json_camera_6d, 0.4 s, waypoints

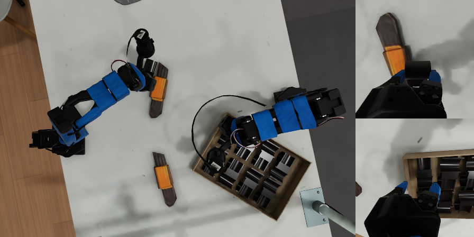R 134 35 639, -10 5 99, 81 58 6, 49. L -90 -101 661, 14 -8 99, -93 -35 10, 41. Camera 710, -1 -2 -100
{"right": {"position": [0.134, 0.035, 0.639], "rotation": [0.573, -0.813, 0.102, 0.813, 0.580, 0.056], "gripper": 0.049}, "left": {"position": [-0.090, -0.101, 0.661], "rotation": [-0.339, 0.932, 0.127, -0.930, -0.352, 0.101], "gripper": 0.041}}

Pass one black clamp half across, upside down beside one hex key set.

{"right": {"position": [0.144, 0.036, 0.646], "rotation": [0.528, -0.849, 0.031, 0.849, 0.529, 0.006], "gripper": 0.049}, "left": {"position": [-0.100, -0.115, 0.667], "rotation": [-0.213, 0.977, -0.007, -0.977, -0.213, 0.010], "gripper": 0.018}}
